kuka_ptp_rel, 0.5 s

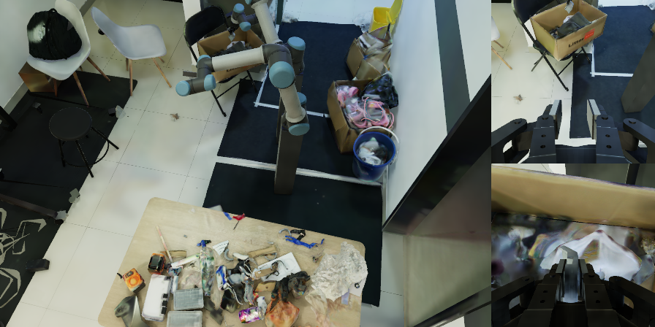R joints -239 -39 101 -172 -86 -12, 489 -763 -57, 24 -25 -94, -72 -69 0, 12. L joints -173 -72 85 -88 -138 109, 569 267 354, -8 -76 -64, -99 10 0, 26. Camera 169 1807 1887, 5 -55 -83, -100 -8 0

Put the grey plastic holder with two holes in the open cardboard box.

R: PTP_REL {A1 -0.03, A2 0.01, A3 0.06, A4 -0.03, A5 0.01, A6 -0.03}
R: GRIP(0.1)
L: GRIP(26.1)
